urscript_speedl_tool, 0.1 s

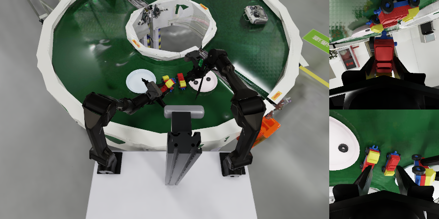R 143 786 591, -35 92 18, -79 -18 -58, 42. L 23 820 568, 73 17 66, -60 -30 74, 31. Camera 936, 1 88 47, 100 -1 0

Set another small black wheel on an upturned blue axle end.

speedl(in_tool([-0.003, -0.094, 0.031, 0.17, 0.06, 0.19]), a=5) # right
rq_move(129) # right
speedl(in_tool([0.006, 0.004, 0.003, 0.02, -0.02, 0.91]), a=5) # left
rq_move(212) # left
